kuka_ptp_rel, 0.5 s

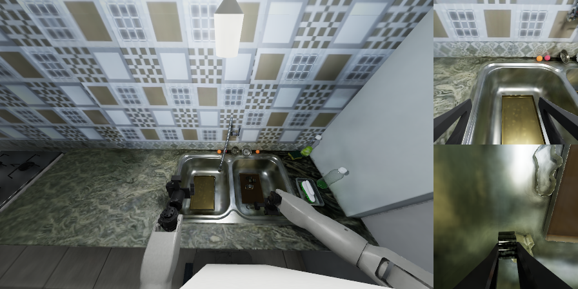R joints -9 -45 49 87 32 -30 64, 379 -283 -102, -10 0 -100, 99 -2 -10, 22. L joints -30 3 2 -125 3 26 0, 454 237 193, 94 -1 -35, -1 -100 0, 89. Torso joints -100. Base. Camera 156 59 805, 67 0 -74, 1 -100 0

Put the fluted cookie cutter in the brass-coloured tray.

R: PTP_REL {A1 -7.75, A2 5.41, A3 0.82, A4 -9.25, A5 1.10, A6 3.52, A7 2.99}
R: GRIP(11.7)
